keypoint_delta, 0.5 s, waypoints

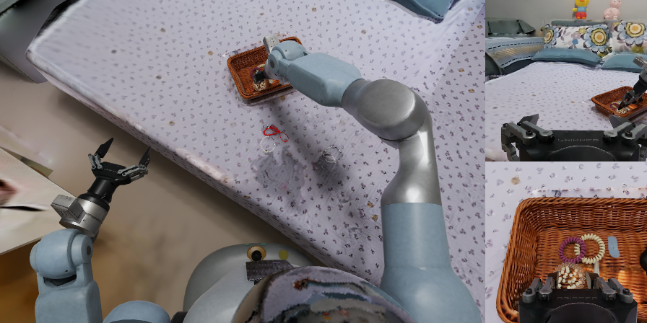R 69 887 633, -18 89 41, 92 0 39, 42. L -286 662 283, 25 26 93, 97 -3 -25, 104. Camera 926, 0 94 33, 100 0 0

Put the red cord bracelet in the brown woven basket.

R496450478513501507508501494
